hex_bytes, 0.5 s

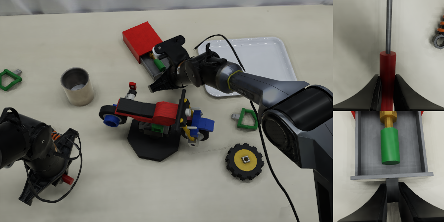R 35 713 486, -28 84 46, 85 0 52, 12. L -208 679 202, -1 100 1, 45 0 89, 15. Camera 737, 3 88 47, 100 -4 0

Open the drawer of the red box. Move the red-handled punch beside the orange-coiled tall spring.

7DC7F97E9800800800FFFAA78D68227EB809AB5FFF
